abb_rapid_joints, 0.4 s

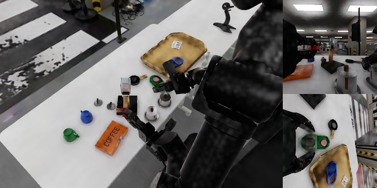R joints -3 -19 43 -90 -52 9 -58, 399 -142 10, 63 -21 -74, -32 -95 0, 85. L joints -1 40 -66 -94 -36 44 53, 371 185 129, 99 -13 1, 1 -1 -100, 16. Camera 5 535 918, 38 -48 -79, -78 -62 0
T_ROB_R: MoveAbsJ [-2.6,-19.2,42.8,-89.7,-52.4,9.4,-57.8], vmax, fine, tool0;
T_ROB_R: g_MoveTo 84.8;
T_ROB_L: MoveAbsJ [-0.6,40.3,-66.3,-94.2,-36.4,43.7,53.5], vmax, fine, tool0;
T_ROB_L: g_MoveTo 16.5;

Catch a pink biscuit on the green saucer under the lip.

T_ROB_R: MoveAbsJ [-2.6,-19.8,43.0,-91.1,-53.1,9.8,-58.8], vmax, fine, tool0;
T_ROB_R: g_MoveTo 85.6;
T_ROB_L: g_MoveTo 14.0;
